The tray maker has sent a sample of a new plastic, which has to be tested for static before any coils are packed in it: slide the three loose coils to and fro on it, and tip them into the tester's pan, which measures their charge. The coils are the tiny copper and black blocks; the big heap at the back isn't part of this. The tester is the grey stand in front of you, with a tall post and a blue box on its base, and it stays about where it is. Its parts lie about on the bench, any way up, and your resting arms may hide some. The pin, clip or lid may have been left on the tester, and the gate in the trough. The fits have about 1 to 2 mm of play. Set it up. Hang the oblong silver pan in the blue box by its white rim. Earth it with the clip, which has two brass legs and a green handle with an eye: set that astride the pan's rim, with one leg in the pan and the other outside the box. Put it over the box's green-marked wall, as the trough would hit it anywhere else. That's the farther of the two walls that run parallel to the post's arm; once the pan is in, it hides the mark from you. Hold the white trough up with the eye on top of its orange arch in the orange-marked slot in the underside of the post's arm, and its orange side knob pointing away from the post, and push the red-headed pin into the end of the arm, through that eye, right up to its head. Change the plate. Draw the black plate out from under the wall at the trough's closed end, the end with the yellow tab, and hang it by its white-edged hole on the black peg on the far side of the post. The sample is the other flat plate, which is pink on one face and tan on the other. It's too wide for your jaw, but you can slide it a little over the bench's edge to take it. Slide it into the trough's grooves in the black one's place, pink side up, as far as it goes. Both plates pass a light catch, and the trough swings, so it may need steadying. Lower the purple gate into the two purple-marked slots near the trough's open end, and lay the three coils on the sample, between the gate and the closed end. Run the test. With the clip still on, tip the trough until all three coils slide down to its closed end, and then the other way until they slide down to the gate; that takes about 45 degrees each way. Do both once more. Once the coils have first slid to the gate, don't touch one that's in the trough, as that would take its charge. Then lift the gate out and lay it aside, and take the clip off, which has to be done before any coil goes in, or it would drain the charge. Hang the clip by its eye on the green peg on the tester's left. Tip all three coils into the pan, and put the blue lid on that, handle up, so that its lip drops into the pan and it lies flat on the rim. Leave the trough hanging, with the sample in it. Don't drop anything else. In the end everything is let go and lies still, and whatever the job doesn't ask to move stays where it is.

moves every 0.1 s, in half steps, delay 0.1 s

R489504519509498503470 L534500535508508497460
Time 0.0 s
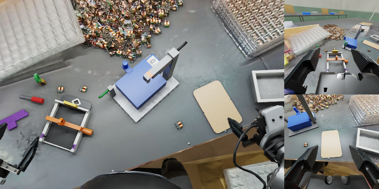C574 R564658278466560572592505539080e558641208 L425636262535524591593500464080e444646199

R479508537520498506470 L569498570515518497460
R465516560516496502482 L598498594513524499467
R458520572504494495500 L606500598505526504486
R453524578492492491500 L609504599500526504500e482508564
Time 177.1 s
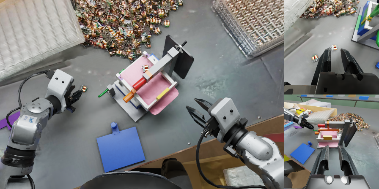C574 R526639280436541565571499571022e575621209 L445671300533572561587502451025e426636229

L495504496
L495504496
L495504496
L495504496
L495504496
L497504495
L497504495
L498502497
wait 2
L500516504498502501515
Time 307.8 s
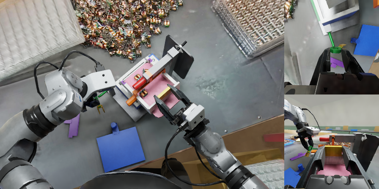C574 R508645290431485571572497569040e564638221 L462663291522597507536499407027e431621253

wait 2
L502500503
L505500504
L506500506
L504500507
L504500507
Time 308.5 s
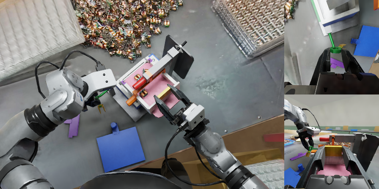C574 R508645290431485571572497569040e564638221 L463663291522597508537499407027e431621253

L504500507
L505500508
L506500510
L506502510
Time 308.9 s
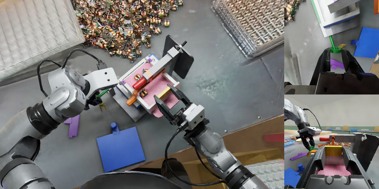C574 R508645290431485571572497569040e564638221 L464663292522597508537499407027e432621254

L505500508
L507500507
L507500507
L508500509
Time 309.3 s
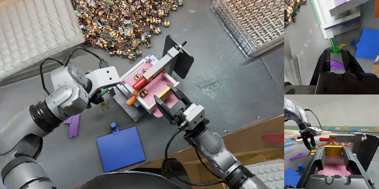C574 R508645290431485571572497569040e564638221 L465664293522597507537499407027e433621255

L504500507
L505502508
L507502507
L509500511
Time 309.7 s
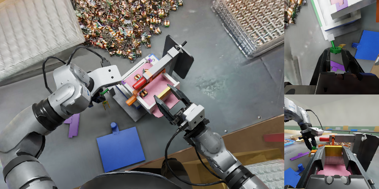C574 R508645290431485571572497569040e564638221 L466664294522597507537499407027e435622256

L507500507
L503500505
hold
hold
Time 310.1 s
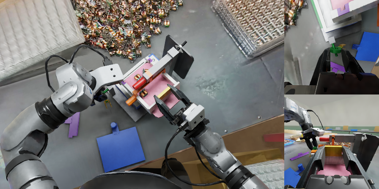C574 R508645290431485571572497569040e564638222 L467664295522597507537499407027e436622257

hold
R500494500493500493490 L501498502500500500516
R500490500486500485490 L501498502500500500516
R499488498478500481490 L497482499500500500514
R497488499475500480490 L494464499
R497486502475500480490 L490452495
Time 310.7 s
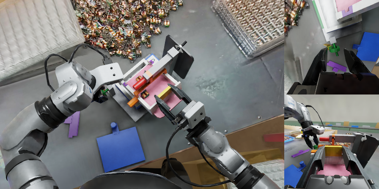C574 R508644290430497572572495569040e569633223 L466663296522597508537500407042e435621257

R497488502477500479490 L492452491
R497488502475500480490 L497460488500504474500
R497488502475502480490 L502464489504506450500
R498488504475502480490 L506460494511506431500e448522438
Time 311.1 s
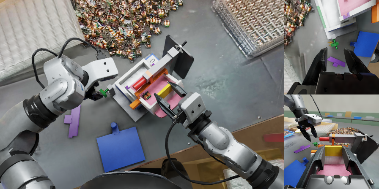C574 R508641290431516571571496570040e573625227 L464656295527596508537497407042e432617255

R499490503477502479490 L513448501517508427500e458520439
R499490503477500479490 L513446501522504427500
R499490503475502480490 L511450502525500427500
R498490504475502480490 L504464502534488435500
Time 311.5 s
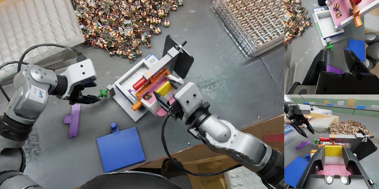C574 R508639291435533568571496570040e575619233 L464653293563577512533488406042e425623243

R498490504475502480490 L499478503540476444500
R499492503478500484490 L501500502535470473500
R499494503480502487490 L500512504528468499500
R499494503485502491490 L501520502515476512500
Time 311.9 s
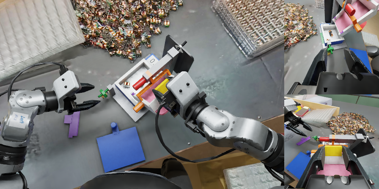C574 R507637291440549563571496571040e574613241 L463654292576555535545495411042e424632230

R499496503488502493490 L501524497506482513500
R502498503494500499490 L499514498503492508500
L501508494
R502498503 L503504493
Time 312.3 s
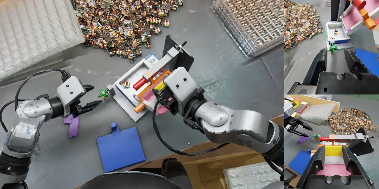C574 R507636291442555561571497570040e573611244 L463657292568558545554502416042e424634226

R499498503 L503504493
R502498503 L505504492
L505504492
L505504492
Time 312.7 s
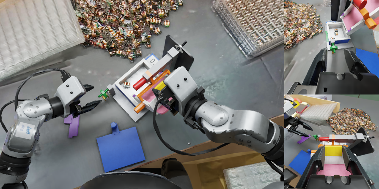C574 R507637291442554560571497571040e573611243 L463657292568558545554503416042e424634226

L505504492
L505504492
L503502493
L502500496
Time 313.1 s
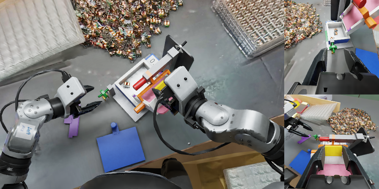C574 R507636291442555560571498571040e573611243 L463657292568558545554502416042e424634226

hold
hold
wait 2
L508470461500514507492
L516440425499528517492
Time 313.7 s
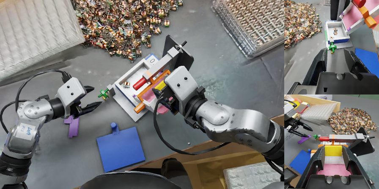C574 R507636291441555560571498571040e573611243 L463657291568558544553503415040e424634225

L521478403495536518495
L523534402491536513500
L517570427492526505500
L510568453496520505500
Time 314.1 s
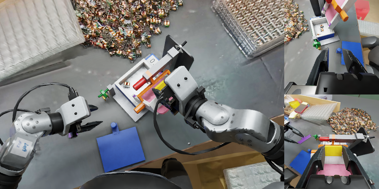C574 R507636291441555560571498571040e573611243 L466656276570566528536502407034e420629220

L511556481499510503500
L511550495
L513538501
L511530502
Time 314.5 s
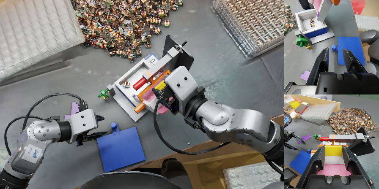C574 R507636291441555560571498571040e573611243 L469665272571566523529502404034e422631217

L504520500
L500512500
L497508499
L497506499
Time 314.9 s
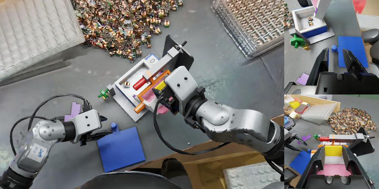C574 R507636291441555560571498571040e573611243 L470667272571567523529502404034e423633218

L500504500
L500504500
L499506498
L499504498
L497504499
L499504498
L499504498
L499504498
L499504498
L499504498
L497504499
L499504498
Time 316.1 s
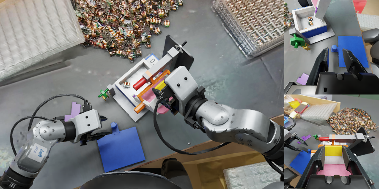C574 R507636291441555560571498571040e573611243 L470668272571567523529502404034e423633218

hold
L507516503
L513526506
L513530506
L512528504
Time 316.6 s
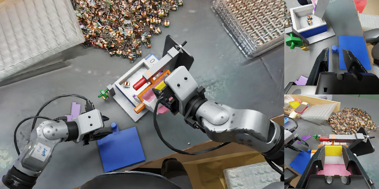C574 R507636291441555560571498571040e573611243 L471670273571567523530502404034e424634218

L511524502
L509520503
L507516503
L507512503
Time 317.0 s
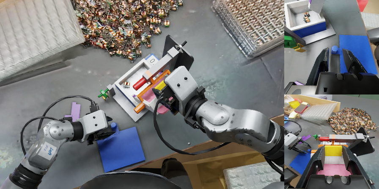C574 R507636291441555560571498571040e573611243 L473674273570567523530502404034e425636219

L508510502
L507510503
L507510503
L506508501
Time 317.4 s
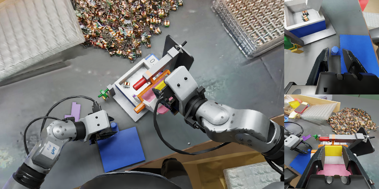C574 R507636291441555560571498571040e573611243 L474676274570567523530502404034e426637220

L506506501
L503502501
hold
hold
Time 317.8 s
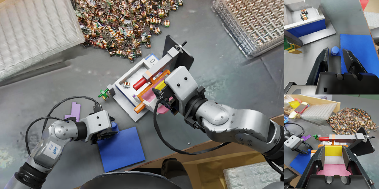C574 R507636291441555560571498571040e573611243 L475677274570568523530502404034e427638220

hold
L501500502500500500466
L500500500500500500466
L500500500500500500479
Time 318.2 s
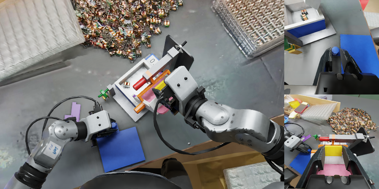C574 R507636291441555560571498571040e573611243 L475677274570567523529502404018e427638220

L500500500500500500485
L500500500500500500485
L500500500500500500485
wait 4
L500484500
L500470500
L502456499
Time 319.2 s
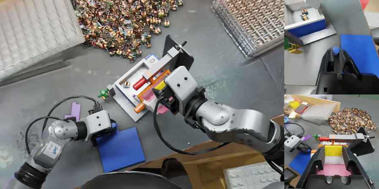C574 R507636291441555560571498571040e573611243 L474676274569568523530502405016e426637220

L504452500
L487424506
L470396512501498497490
L451386527501494497490
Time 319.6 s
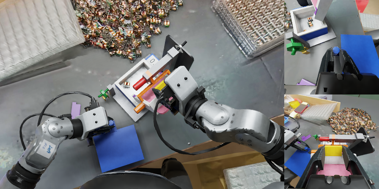C574 R507636291441555560571498571040e573611243 L473667275569568524530503405016e424634221

L444390538500490496490
L427424564500484496490
L414454581500478496490
L418478579498478497490
